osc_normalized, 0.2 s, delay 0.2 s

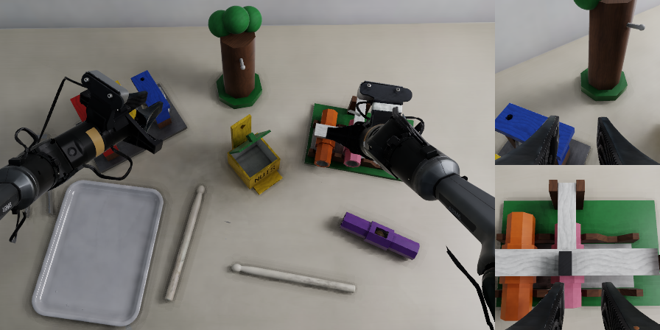R 386 -224 117, 49 -12 -86, -21 -98 2, 26. L 433 177 164, 74 -51 -44, -59 -81 -5, 27. Camera -2 1 856, 41 0 -91, 0 -100 0

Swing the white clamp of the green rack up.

[-0.002, 0.032, 0.005, 0.005, -0.031, 0.003, 0.44, 0.000, 0.000, 0.000, 0.000, 0.000, 0.000, 0.41]
